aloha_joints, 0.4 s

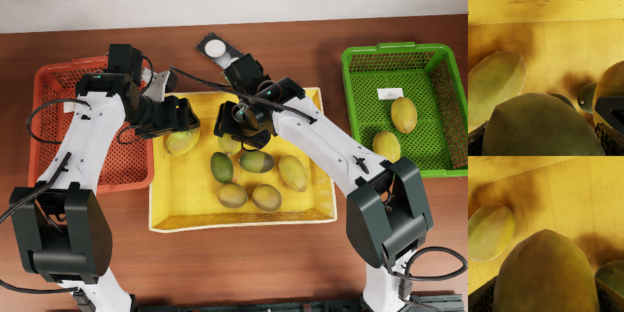R joints 31 117 95 -49 -13 46, 383 26 115, 16 37 -92, -18 -90 -39, 59. L joints -5 110 89 -57 29 -6, 396 130 139, 13 -51 -85, -9 -86 50, 65. Camera 41 24 898, 35 0 -94, -4 -100 -1
[-0.089, 1.923, 1.551, -0.997, 0.509, -0.099, 0.73, 0.537, 2.038, 1.660, -0.855, -0.229, 0.799, 0.66]

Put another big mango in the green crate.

[-0.128, 1.848, 1.473, -0.962, 0.499, -0.161, 0.67, 0.472, 1.984, 1.656, -0.860, -0.380, 0.528, 0.61]
